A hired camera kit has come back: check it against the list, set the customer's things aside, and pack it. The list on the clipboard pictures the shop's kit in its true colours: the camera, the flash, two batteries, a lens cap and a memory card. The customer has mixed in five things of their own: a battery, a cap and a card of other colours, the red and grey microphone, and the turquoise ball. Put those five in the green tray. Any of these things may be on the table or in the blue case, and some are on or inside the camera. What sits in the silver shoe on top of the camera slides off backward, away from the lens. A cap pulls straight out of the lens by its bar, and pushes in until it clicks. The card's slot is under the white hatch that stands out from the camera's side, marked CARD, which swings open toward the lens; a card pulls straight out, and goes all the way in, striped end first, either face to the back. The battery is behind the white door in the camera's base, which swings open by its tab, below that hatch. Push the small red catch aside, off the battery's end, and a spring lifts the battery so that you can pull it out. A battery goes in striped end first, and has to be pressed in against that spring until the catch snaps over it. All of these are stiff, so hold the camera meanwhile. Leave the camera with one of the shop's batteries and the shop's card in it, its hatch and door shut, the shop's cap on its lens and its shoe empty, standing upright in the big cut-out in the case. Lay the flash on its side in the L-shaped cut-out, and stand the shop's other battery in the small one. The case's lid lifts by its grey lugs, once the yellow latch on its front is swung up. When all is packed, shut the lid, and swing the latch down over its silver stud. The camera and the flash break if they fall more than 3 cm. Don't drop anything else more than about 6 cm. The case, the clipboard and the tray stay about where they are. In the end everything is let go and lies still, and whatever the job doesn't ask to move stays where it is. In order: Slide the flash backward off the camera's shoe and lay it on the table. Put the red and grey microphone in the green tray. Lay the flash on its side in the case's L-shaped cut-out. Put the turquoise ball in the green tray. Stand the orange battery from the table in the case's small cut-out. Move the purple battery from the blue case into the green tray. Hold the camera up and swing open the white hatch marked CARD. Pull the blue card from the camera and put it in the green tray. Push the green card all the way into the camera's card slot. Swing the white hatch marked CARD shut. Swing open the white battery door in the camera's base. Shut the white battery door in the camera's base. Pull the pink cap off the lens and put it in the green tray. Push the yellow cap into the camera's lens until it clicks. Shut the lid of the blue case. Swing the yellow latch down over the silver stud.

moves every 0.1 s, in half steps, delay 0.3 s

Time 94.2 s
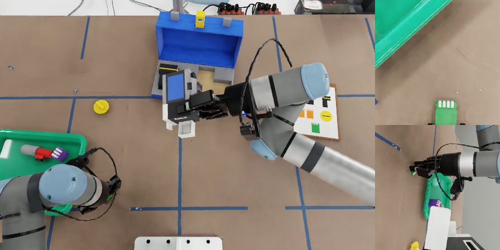C570 R490647312408539492462408489061 L433707264501600500574500568035

hold
hold
L498502500500500502466
L498502500500500502466
L498502500500500502466
hold
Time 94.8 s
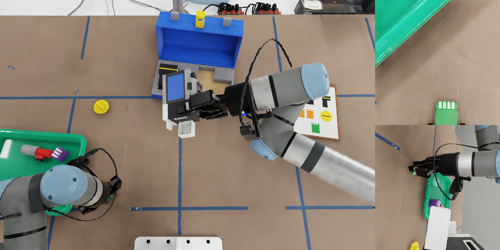C570 R490647312408539492462408489061 L433708264501600500574500568035

L500502500500500500475
L500502500500500500475
L500502500500500500475
L500502500
L498502500
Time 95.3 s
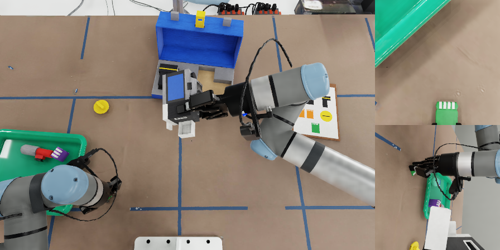C570 R490647312408539492462408489061 L433708264500600500574500568025

L498502500
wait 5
L500472502
L502444504500502498490
L535402519502514492490
L565370536505526486490
L596350552507536480490
L618338564509544474490
L629334569511548472490
L635330573513550471490
L637330573515552471490
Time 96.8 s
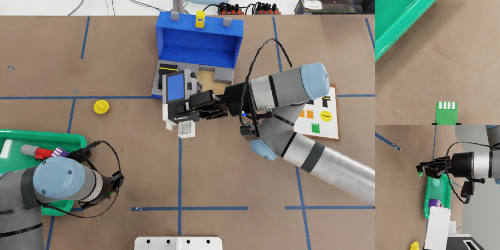C570 R490647312408539492462408489061 L439694268505600501579496561025

L639328575517552471490
L639328575519552471490
L639328575521552471490
L639326575523550471490
L641326575523550471490
